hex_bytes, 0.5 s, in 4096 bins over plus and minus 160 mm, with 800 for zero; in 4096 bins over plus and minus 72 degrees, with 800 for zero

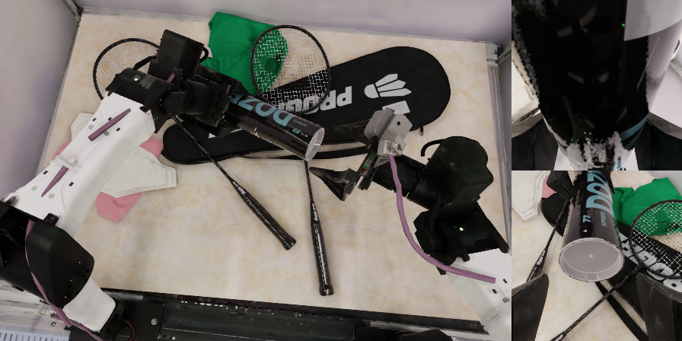R 133 547 181, -81 22 54, 55 -2 84, 84. L -32 621 293, 44 83 33, 34 -50 80, 62. Camera 771, 0 97 25, 100 0 0

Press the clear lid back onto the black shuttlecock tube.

75C7D37A35B7874A7806F60C9CD9547D78C877AC1E
